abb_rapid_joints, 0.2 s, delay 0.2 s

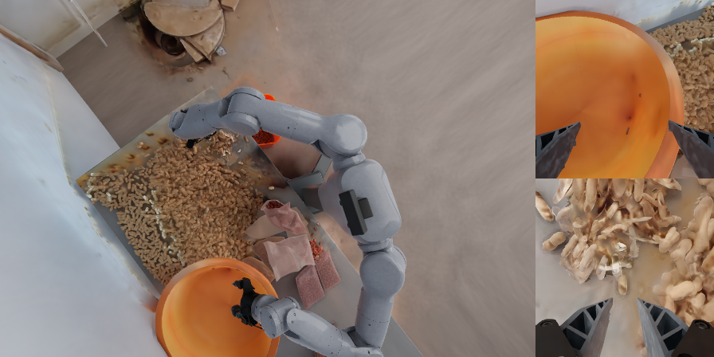R joints 10 -57 -84 -53 6 -40 15, 475 -447 46, 7 -5 -100, 59 81 0, 22. L joints 31 -28 -44 -121 -145 48 82, 461 200 307, 58 -6 -81, -12 -99 -1, 83. Camera 248 -114 1255, -1 -4 -100, -95 30 0
T_ROB_R: MoveAbsJ [10.1,-57.2,-84.3,-52.9,5.8,-40.4,15.2], vmax, fine, tool0;
T_ROB_R: g_MoveTo 22.4;
T_ROB_L: MoveAbsJ [30.9,-28.4,-43.7,-121.1,-144.7,48.1,82.2], vmax, fine, tool0;
T_ROB_L: g_MoveTo 82.6;

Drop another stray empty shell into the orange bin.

T_ROB_R: MoveAbsJ [6.2,-57.7,-83.6,-49.3,6.0,-40.7,13.9], vmax, fine, tool0;
T_ROB_R: g_MoveTo 23.5;
